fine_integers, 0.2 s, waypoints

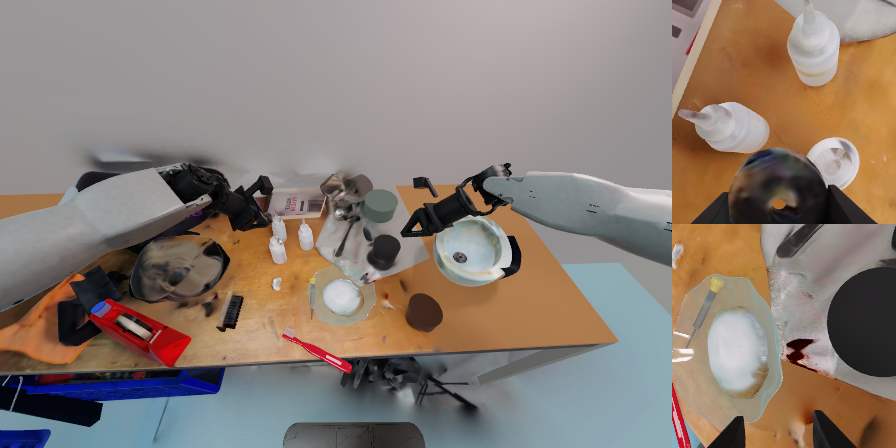R 539 -124 193, 7 65 -75, 53 -66 -53, 28. L 601 263 177, 35 -41 -84, -88 -45 -14, 40. Base. Head 0 48. Camera 157 58 656, 66 0 -75, 0 -100 0
53899,-12352,19306,-23660,-6496,-3301,2794,60114,26335,17719,24137,-15444,7965,4041,0,0,0,0,8465

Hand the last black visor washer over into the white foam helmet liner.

53518,-8951,21055,-23331,-6082,-3838,2862,58594,24179,16519,23349,-15838,8206,2955,-5,-2,-3,0,8465
